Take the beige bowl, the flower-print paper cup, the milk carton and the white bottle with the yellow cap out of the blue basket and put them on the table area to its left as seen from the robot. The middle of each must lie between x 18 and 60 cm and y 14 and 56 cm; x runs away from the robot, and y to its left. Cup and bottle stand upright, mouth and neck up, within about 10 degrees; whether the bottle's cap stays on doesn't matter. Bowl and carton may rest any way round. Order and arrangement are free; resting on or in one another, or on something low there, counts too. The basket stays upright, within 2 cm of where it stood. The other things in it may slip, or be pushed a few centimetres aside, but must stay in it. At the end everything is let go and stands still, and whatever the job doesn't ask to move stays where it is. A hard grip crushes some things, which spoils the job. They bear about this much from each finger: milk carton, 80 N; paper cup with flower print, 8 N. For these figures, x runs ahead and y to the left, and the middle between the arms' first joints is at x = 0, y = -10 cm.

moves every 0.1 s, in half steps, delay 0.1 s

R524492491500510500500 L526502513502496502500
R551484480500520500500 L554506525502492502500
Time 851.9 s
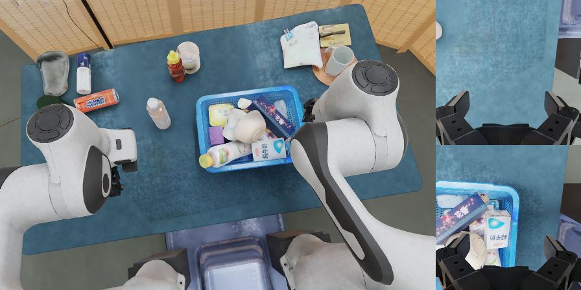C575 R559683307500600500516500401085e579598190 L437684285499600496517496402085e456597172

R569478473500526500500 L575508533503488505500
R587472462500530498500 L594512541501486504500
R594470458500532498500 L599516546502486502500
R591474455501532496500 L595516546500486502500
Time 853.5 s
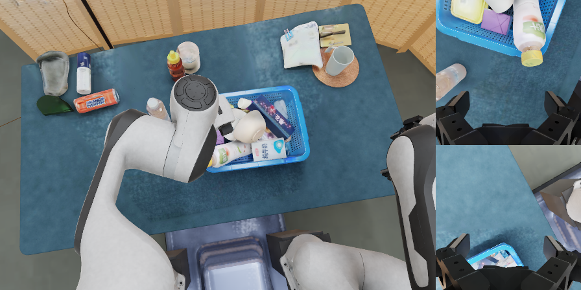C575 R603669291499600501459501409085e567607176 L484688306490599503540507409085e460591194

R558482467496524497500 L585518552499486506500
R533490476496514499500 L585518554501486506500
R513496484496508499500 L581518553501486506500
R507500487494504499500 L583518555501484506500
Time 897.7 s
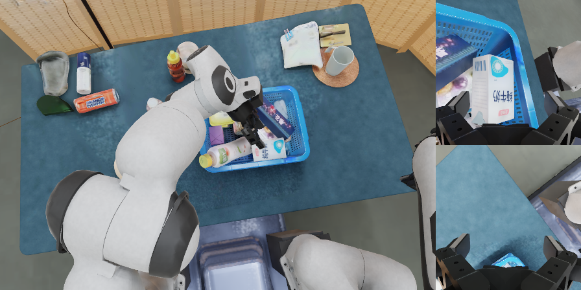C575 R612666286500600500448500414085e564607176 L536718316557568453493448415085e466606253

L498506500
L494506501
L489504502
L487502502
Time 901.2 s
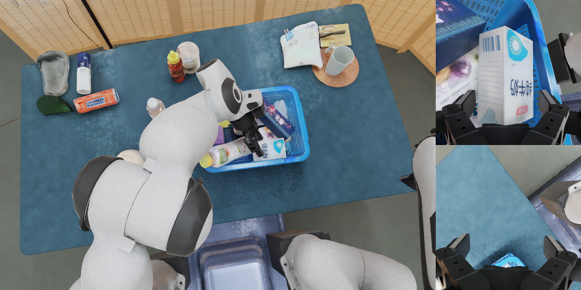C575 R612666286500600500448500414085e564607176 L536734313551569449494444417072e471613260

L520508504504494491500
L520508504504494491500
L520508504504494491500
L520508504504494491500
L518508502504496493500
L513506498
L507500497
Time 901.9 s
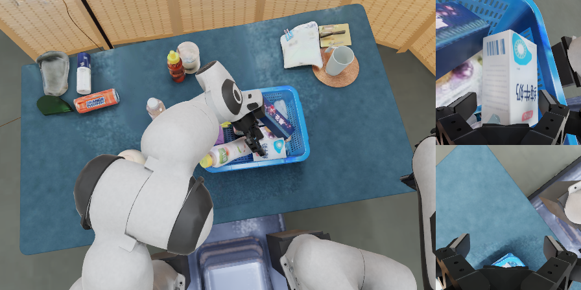C575 R612666286500600500448500414085e564607176 L538736314554568451493446416072e471614260

L502494498
L500492498
L500492498
L498492498
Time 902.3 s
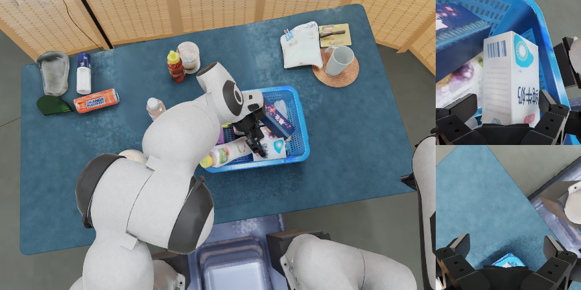C575 R612666286500600500448500414085e564607176 L539736314555568452493446416072e472614261

L498492498
L498492498
L498492498
L498494498
L498494498
L498494498
L496494497
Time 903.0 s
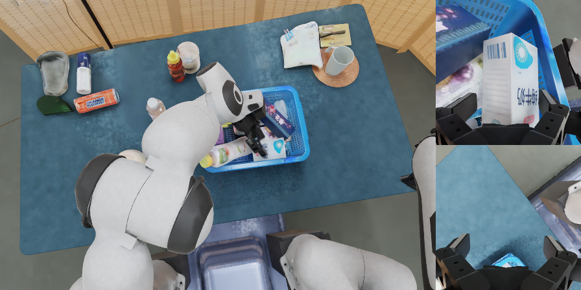C575 R612666286500600500448500414085e564607176 L539736314555568452493446416072e471614261

L496496497
L496496497
L495496497
L495498497
L495498497
L495498497500500500460
L495498497500500500460
L495498497500500500460
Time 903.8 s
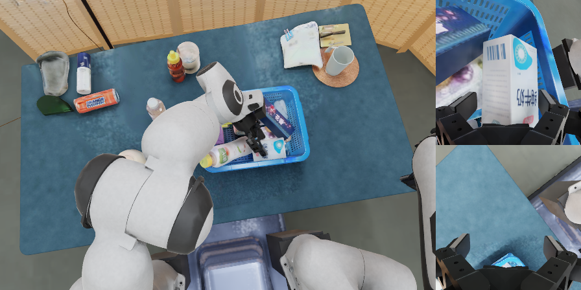C575 R612666286500600500448500414085e564607176 L539736314555568452493446416064e471614261

L495498493498500502465
L501504486498502502471
L502508482496502501474
L502508482496502501474
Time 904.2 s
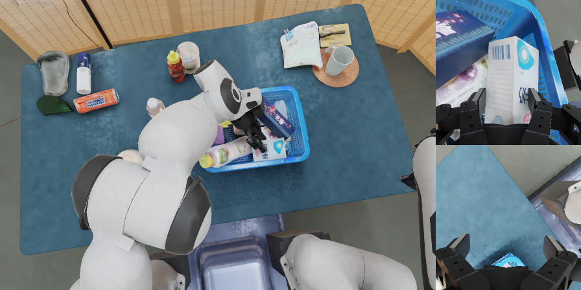C575 R612666286500600500448500414085e564607176 L538735316556568453494447415048e470613260

L502508482496502501474
L502508482
L502508482
L501508484
L501506484
L501482484
L501456484
L501420484
L502386482
L494360480495504503476
L482348480495504503478
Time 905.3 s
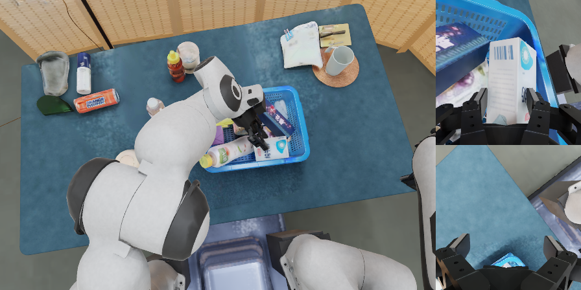C575 R612666286500600500448500414085e564607176 L540727316557567453493447416044e469610257

L447362489503492515478
L415380495507480524478
L390406498509474528490
L380422496511472529490
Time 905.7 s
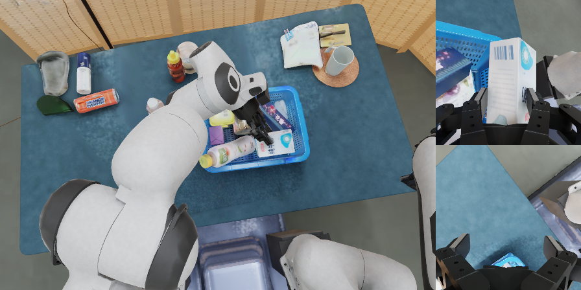C575 R612666286500600500448500414085e564607176 L537709316558569456498448415044e465602247

L389440496511474527490
L390452498511472529490
L392458499511472529490
L400462500511474527490
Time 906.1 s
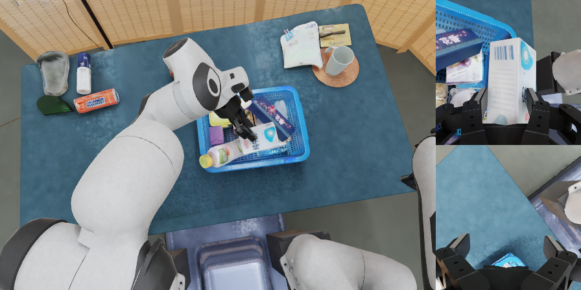C575 R612666286500600500448500414085e564607176 L523700316556577468515452413044e459595235

L396464501511472527490
L389466502511470527490
L393468503511470527490
L389470502511470527490
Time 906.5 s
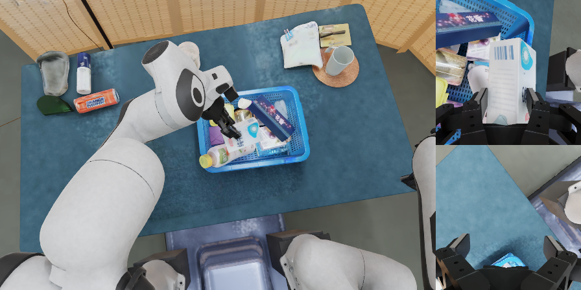C575 R612666286500600500448500414085e564607176 L510697317551583479532459414044e455592226

L389470504513468527490
L395470503513470527490
L393470503513470527490
L389468502513468527490
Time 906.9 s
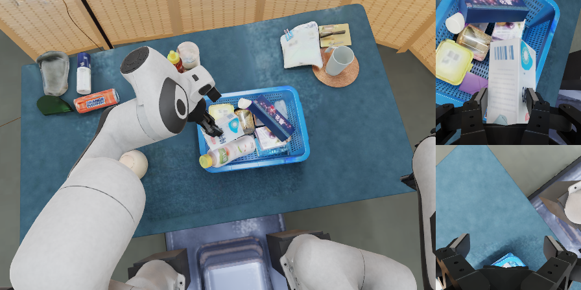C575 R612666286500600500448500414085e564607176 L497695319544589491548468418044e452590217

L395468503511470525490
L393468505513470525490
L391468505513468525490
L397470506514470523490
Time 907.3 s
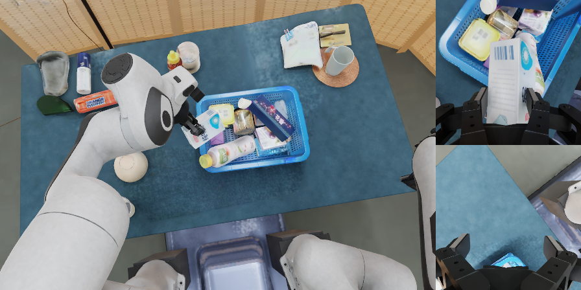C575 R612666286500600500448500414085e564607176 L483693320535594501562478425044e450589209

L395468503513468525490
L391468505513468525490
L399468504513470525490
L397466506515468526490
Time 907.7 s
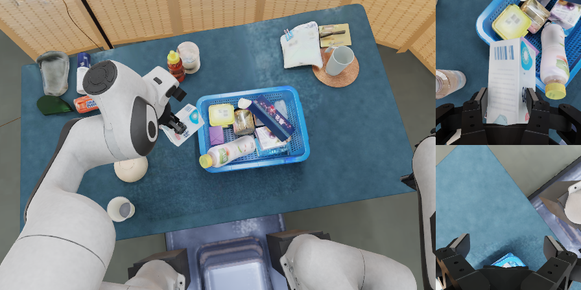C575 R612666286500600500448500414085e564607176 L469692321524596510574488434044e449589203

L395466505515468527490
L401466505515470526490
L399466504515468526490
L397466506515468526490
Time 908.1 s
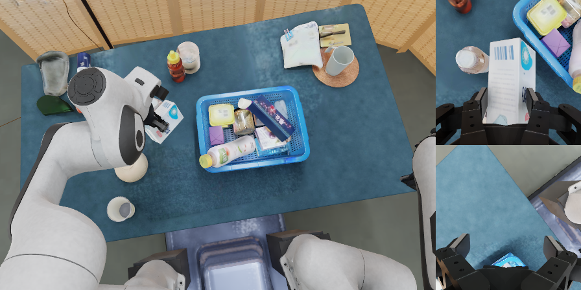C575 R612666286500600500448500414085e564607176 L456690322512598518583500444044e449589199

L401466505515468526490
L399472506515468527490
L394478507517466528490
L409480506515470526490
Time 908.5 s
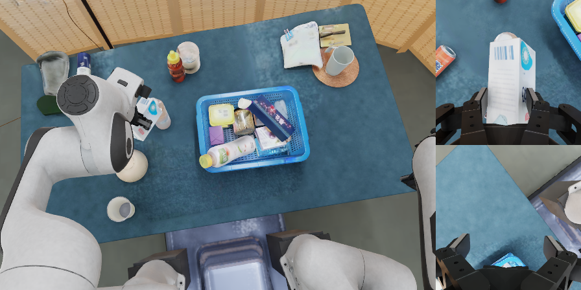C575 R612666286500600500448500414085e564607176 L442688323499597524590512458043e451590196

L409492506515470526490
L407502506515468526490
L422502505512474523490
L423518507510476520490
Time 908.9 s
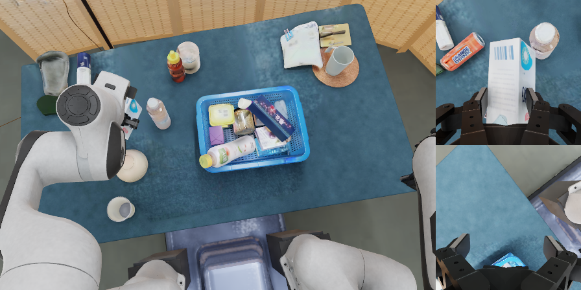C575 R612666286500600500448500414085e564607176 L430690323485595529593523472043e454590197

L422530513511478518490
L431530517509482516490
L435546520509484514490
L436556522509484514490
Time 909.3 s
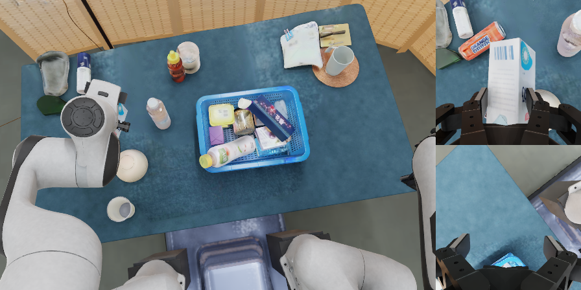C575 R612666286500600500448500414085e564607176 L421695322475592530593531482043e456589200

L440558523509484514490
L440566523510482512490
L440570523510482512490
L442566525510484512490
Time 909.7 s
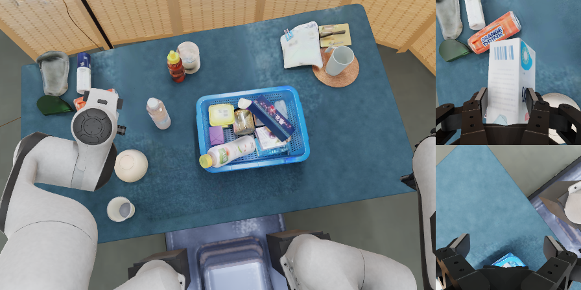C575 R612666286500600500448500414085e564607176 L413705323466589531592538491043e454589209

L442568527510484510490
L438566534510484510490
L439562539510484510490
L439568539510484510490
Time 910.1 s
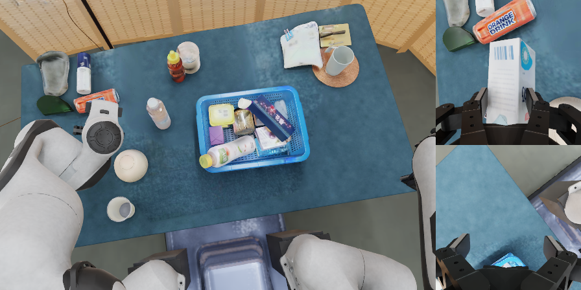C575 R612666286500600500448500414085e564607176 L406717321459586530590543499043e447590220

L439572539510484512490
L446558536510486512490
L454556536509490508490
L458548534507494507490
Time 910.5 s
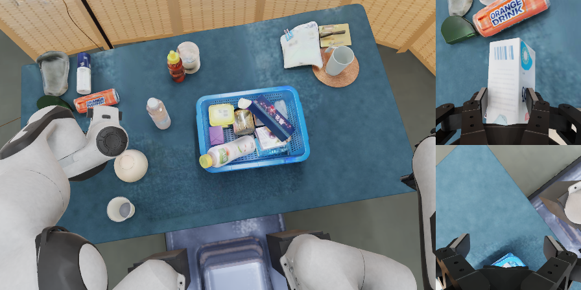C575 R612666286500600500448500414085e564607176 L402728322454584529589546506043e438594230

L461542533507498507490
L462528529507498507490
L466522528507498507490
L466518526507498507490
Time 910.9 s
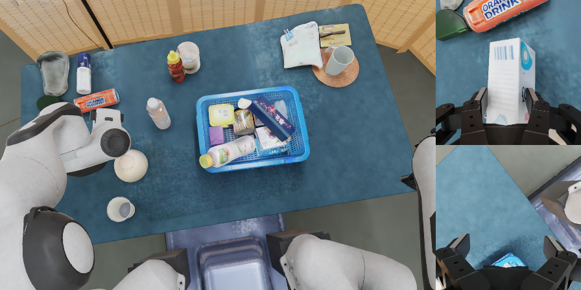C575 R612666286500600500448500414085e564607176 L401736323454584529589546507043e432597236

L468514526507500507490
L469514524507500507490
L469512524507498507490
L469514524506498509490
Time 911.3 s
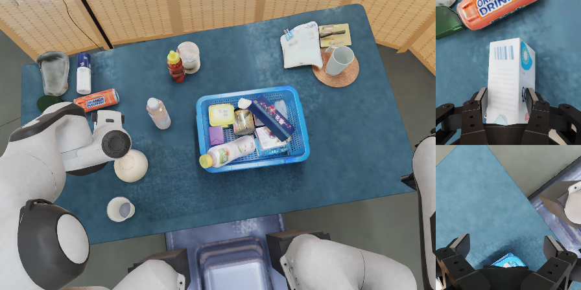C575 R612666286500600500448500414085e564607176 L400739323455584529589545508043e430598238

L470514527506498509490
L470510527506500509490
L472506527505500507490
L473506525505500507490
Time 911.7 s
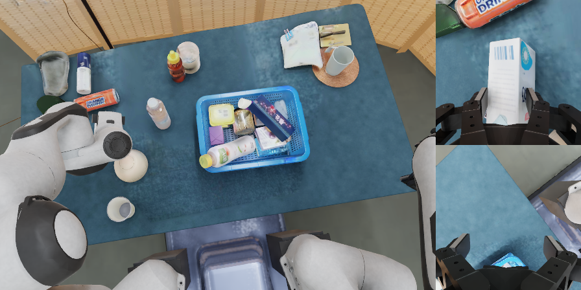C575 R612666286500600500448500414085e564607176 L400741323454584529589546508043e428599239

L473506525505500507490
L473506523505500507490
L473504523505500507490
L473504523505500507490
L473504523505500507490
L473504523505500507490
L473504523505500507490
L477506522503500507490
L485504515
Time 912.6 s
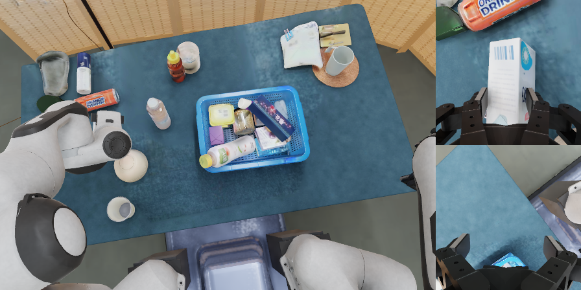C575 R612666286500600500448500414085e564607176 L398741325453583530588547509043e428600240

L490504508
L495504503
L496504501
L496504501
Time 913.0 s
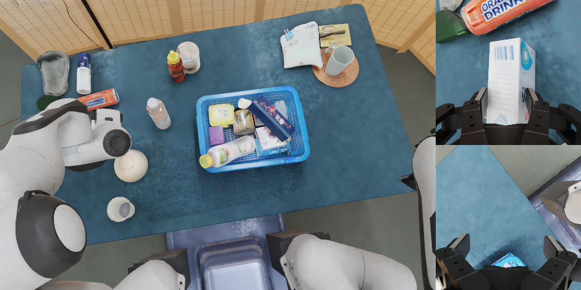C575 R612666286500600500448500414085e564607176 L397741326452582530587548509043e427600241

L496504501
L496504501
L496504501
L496504499
L496504499
L498504500
